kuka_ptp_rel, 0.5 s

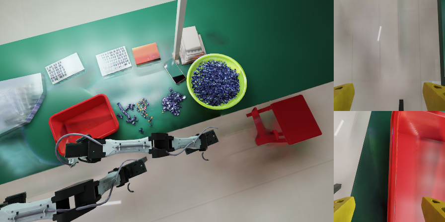R joints 72 140 140 -55 3 -31, 194 344 149, 21 53 -82, 94 12 32, 68. L joints 81 97 93 -57 -8 0, 38 648 221, -7 51 -86, 99 -7 -13, 69. Camera 65 -40 956, 19 -8 -98, -37 -93 0

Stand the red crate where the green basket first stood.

R: PTP_REL {A1 -0.04, A2 0.69, A3 1.51, A4 -1.05, A5 -0.22, A6 -0.03}
R: GRIP(68.3)
L: GRIP(67.7)
